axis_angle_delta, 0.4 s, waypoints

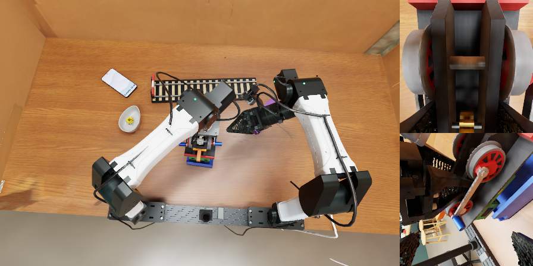R 262 -76 253, -19 80 -57, 40 -46 -79, 84. L 271 29 206, 17 -2 -99, -6 -100 1, 44. Camera 28 31 901, 31 1 -95, 5 -100 1

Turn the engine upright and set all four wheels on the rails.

right position: 1.5 2.1 2.3; rotation: -0.02 0.87 -0.49 21.1; gripper: 8.5
left position: -2.7 3.0 2.8; rotation: -0.86 -0.32 0.40 24.2; gripper: 2.8
